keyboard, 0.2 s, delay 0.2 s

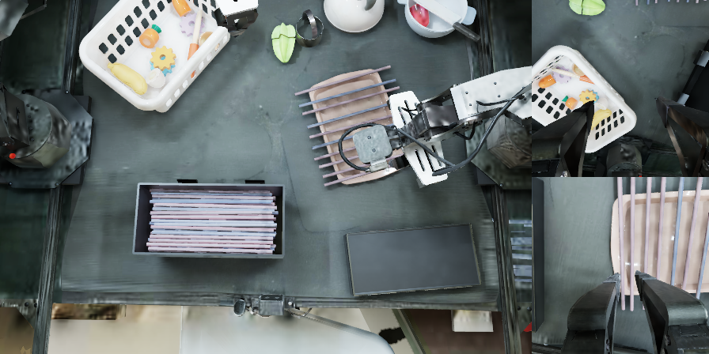R 199 744 192, -22 97 -6, -29 0 96, 13. L -66 551 363, 3 100 1, 26 1 -97, 61. Camera 838, -3 98 21, 100 3 0

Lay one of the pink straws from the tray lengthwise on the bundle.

R> x1
